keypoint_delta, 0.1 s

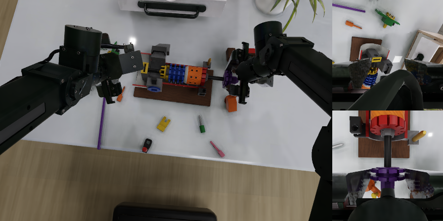R 186 674 266, -33 94 12, 12 -9 99, 56. L -139 561 265, 14 83 54, -19 -51 84, 69. Camera 773, 0 97 24, 100 0 0

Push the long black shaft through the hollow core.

R494500500508498541499505460 L500500500499498503501503496
